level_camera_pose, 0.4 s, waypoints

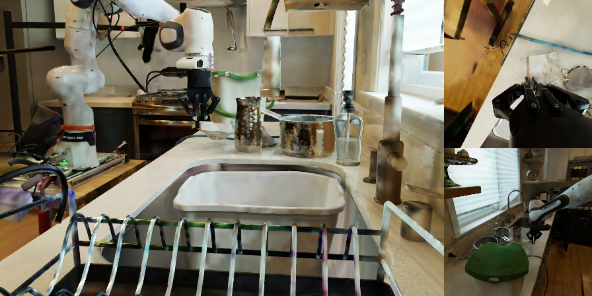R -70 174 1329, -1 100 2, 94 0 34, 9. Camera 252, 0 19 98, 100 0 0
R482544582499600502594500534009

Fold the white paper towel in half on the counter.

R473531579500600500593500537000
